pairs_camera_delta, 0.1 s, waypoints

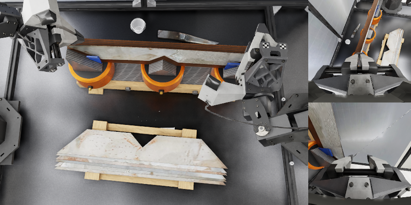R 216 -138 584, 7 -91 41, 0 -41 -91, 55. L -168 -144 617, 62 -5 78, 28 94 -17, 0. Camera 805, -1 -26 -97

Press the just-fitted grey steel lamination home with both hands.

R: position x=-3 y=+7 z=+24 rotation rx=+0.4 ry=+0.7 rz=-1.0 grip=+1 | L: position x=-3 y=+6 z=+23 rotation rx=-0.4 ry=-0.3 rz=-0.5
